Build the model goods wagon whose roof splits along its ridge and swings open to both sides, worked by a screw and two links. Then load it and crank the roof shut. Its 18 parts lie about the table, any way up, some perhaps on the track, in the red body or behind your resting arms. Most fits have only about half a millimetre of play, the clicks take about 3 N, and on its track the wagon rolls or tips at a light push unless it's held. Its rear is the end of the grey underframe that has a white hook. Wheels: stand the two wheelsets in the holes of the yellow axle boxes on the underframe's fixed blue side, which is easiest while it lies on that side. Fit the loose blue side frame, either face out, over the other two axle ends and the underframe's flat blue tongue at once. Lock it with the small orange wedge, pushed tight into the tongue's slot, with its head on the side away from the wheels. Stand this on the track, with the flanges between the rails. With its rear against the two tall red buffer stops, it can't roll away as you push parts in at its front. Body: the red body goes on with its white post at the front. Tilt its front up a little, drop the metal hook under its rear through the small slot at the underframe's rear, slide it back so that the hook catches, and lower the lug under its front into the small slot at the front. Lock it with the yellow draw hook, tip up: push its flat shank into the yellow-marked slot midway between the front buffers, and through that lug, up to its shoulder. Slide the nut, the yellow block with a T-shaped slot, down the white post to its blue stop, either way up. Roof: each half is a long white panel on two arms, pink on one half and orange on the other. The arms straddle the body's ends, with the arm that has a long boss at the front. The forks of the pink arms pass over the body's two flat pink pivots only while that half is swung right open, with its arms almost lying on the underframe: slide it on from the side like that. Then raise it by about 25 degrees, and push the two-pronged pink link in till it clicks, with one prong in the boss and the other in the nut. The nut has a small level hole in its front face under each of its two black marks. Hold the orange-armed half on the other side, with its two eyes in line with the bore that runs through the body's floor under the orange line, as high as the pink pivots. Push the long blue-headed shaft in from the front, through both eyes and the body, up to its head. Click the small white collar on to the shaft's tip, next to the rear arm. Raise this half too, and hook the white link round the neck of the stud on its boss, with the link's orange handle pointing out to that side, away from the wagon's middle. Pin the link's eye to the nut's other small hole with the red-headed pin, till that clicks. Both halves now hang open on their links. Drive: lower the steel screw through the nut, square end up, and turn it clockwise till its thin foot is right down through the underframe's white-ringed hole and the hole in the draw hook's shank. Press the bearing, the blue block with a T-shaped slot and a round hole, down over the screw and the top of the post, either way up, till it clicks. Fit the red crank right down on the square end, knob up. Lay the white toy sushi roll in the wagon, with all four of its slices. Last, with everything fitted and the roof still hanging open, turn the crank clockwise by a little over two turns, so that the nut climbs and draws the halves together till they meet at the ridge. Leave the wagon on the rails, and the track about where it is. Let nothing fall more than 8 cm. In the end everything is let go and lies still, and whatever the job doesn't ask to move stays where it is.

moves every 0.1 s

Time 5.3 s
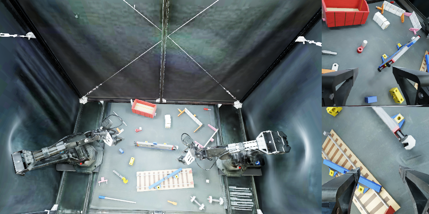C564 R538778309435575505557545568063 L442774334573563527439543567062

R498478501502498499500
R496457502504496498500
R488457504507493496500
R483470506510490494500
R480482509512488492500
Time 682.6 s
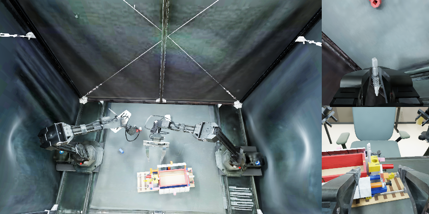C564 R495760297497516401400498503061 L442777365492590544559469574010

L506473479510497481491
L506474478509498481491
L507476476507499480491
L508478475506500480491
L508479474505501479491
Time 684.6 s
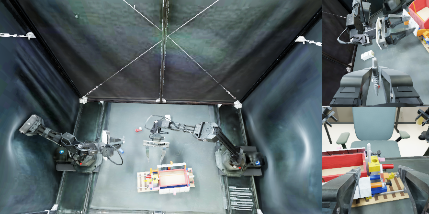C564 R495760297497516401400499503061 L453744318582549528502448585010

L518492465491506494491
L520490464489504494491
L521489463489504494491
L523489461489504494491
L525489460488503494491
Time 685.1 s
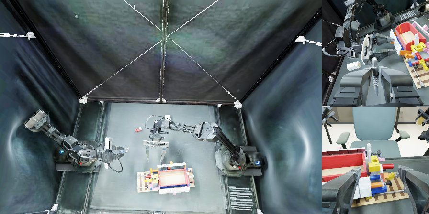C564 R495760297497516401400499503061 L460741304588544515501466594010

L525490460488502494491
L526491459488501495491
L528492459488500496491
L528492460487500496491
L530493462487499496491
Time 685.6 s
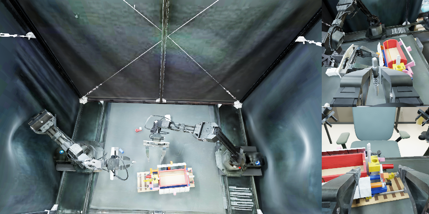C564 R495760297497516401400499503061 L468740290591541508498485599010

L533495463486498496491
L531497467488498497491
L531499472492497498491
L530499477495497498491
L528499481496497498491
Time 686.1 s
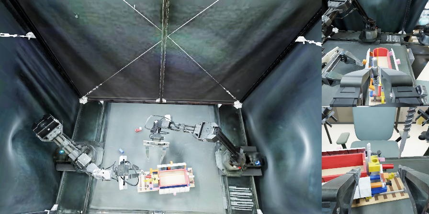C564 R495760297497516401400499503061 L480740279592540507492503600010

L525500485497498499491
L521500488
L518500492500499499491
L516500494
L514499495501498500491
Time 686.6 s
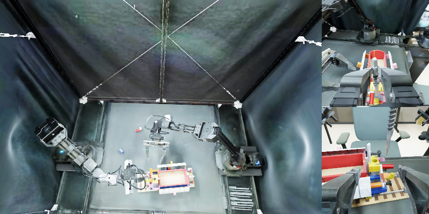C564 R495760297497516401400498503061 L488741274591540508489505599010

L513498496
L513498496
L511500497
L508500498
L506498498
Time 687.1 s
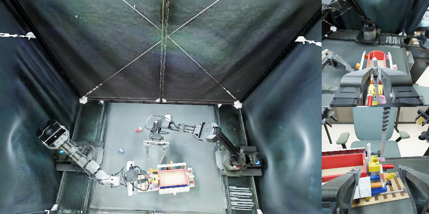C564 R495760297497516401400498503061 L490742273591540509488505599010

L504497497
L503497498
L503497498
L503497498
L503497498
L503496497
L503496498
L503496497
L503497497
L503496497
L503498498
L503498497
L502499498
L502499498
L502500498
L502500498
L502500498
L502500498
L502500498
L502499498
L502499498
L507502498
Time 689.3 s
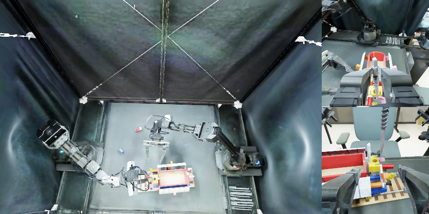C564 R495760297497516401400498503061 L491741273591540509488505599010

L512504499501500501491
L513504499
L513504501500499501491
L511505502
L508505501
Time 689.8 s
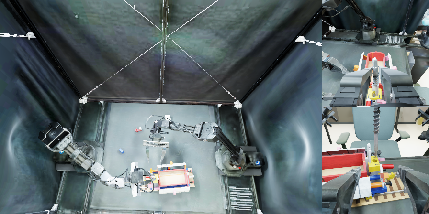C564 R495760297497516401400498503061 L495744272591541510488503599010

L505508502500500501491
L502508502
L501509503
L499511503
L499512503
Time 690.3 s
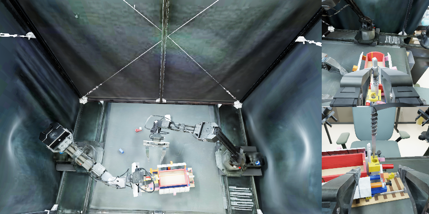C564 R495760297497516401400498503061 L496745272591540509489504599010

L499513503
L499512503501499503491
L498509502501499503491
L498506502500499502491
L498506501
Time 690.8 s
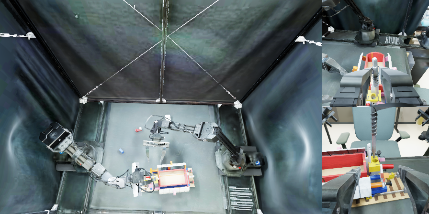C564 R495760297497516401400498503061 L496745272591540509489504599010

L498506501
L498507501
L499506502
L499506502
L498506501
L498506501
L498506501
L499506501
L498506501
L499506501
L499506501
L499506501
L499499501500500501491
L499492501499500499491
L497493502501500499491
L494494502503500499491
L496498503504500499491
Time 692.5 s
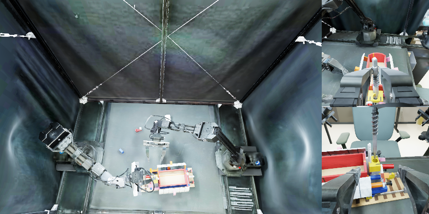C564 R495760297497516401400498503061 L496744273591540510488502599010

L496503500503501500491
L497507500503501500491
L497508499
L497507498
L497506498
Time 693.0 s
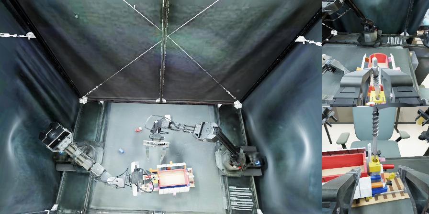C564 R495760297497516401400498503061 L495744273592539511488499599010

L498502499
L499499500500500500491
hold
hold
L498499499
L499498499
L498499499
L499500499
hold
hold
L499499498
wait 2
L499500498
hold
L499505498
L497511497501500501491
L498512496
L498515496
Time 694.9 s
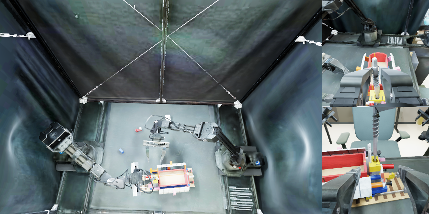C564 R495760297497516401400498503061 L495745273592538512488499599010

L498515498
L498516499
L498516499
L499515499
L498515500
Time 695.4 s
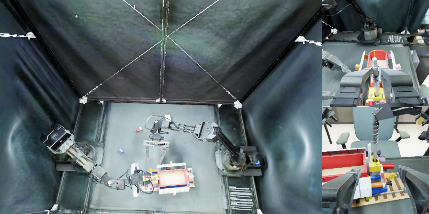C564 R495760297497516401400498503061 L495749273592538512488499599010

L499515500
L499513500
L498511500
L498508500
L498504501
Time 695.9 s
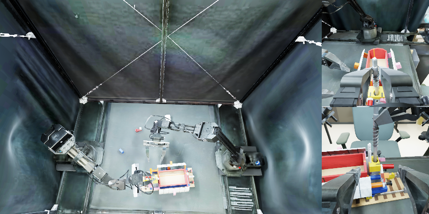C564 R495760297497516401400498503061 L495751272592538511488499599010

L499501503500500500491
hold
L499500502
L499501502
L499501503
L499501502
L499501503
L499501502
L499501503
L499500502
L499501503
L499501502
L499501503
L499501503
L499502502
L499501503
L498501505
L498502507499499501491
L498506506
L499510506500499501491
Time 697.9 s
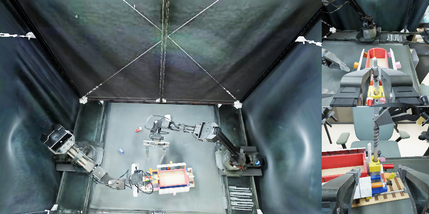C564 R495760297497516401400498503061 L495752272592539511489499599010

L500511505
L500512505
L500512505
L500512505
L499513505
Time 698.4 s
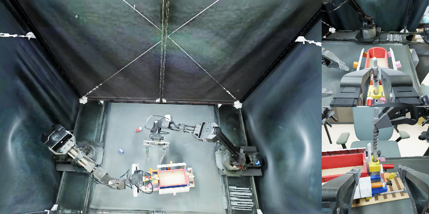C564 R495760297497516401400498503061 L495753272592538510489499599010

L500511505
L499512505501499503491
L499508504
L499505503500499502491
L499506504
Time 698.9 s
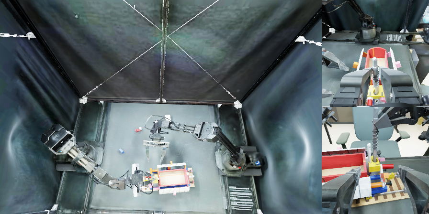C564 R495760297497516401400498503061 L495753272592538510489499599010

L499506504
L499506503
L499506503
L499506504
L499506503
L499506503
L499506503
L499506503
L499506503
L499506503
L500505503
L500505503
L499505503
L499505503
L500505503
L499505502
L499505503
L499505503
L500505503
L499505503
L499504503
L499505503
L499507504
L499509505501499502491
L498504506
L498499505500500501491
L498500506
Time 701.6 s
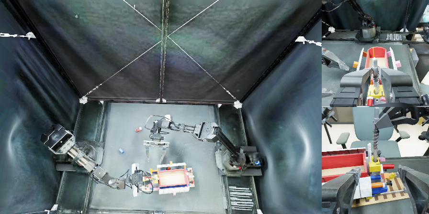C564 R495760297497516401400498503061 L495753273592539510490499599010

L499500505
L499500505
L499501506
L499505506
L500508506
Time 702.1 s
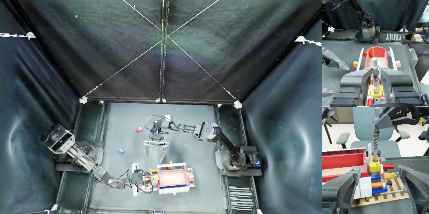C564 R495760297497516401400498503061 L495753273592538509490500600010

L500511505502499501491
L500511505
L500512505
L499513504
L499512505
